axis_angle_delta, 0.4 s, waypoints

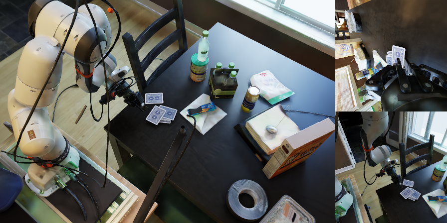R 406 -100 51, 12 -78 -62, -7 61 -79, 16. Camera -122 -636 1171, 44 33 -84, 60 -80 0

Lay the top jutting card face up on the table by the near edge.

position: 0.2 -0.3 -3.0; rotation: -0.94 0.20 -0.26 3.0; gripper: 1.6
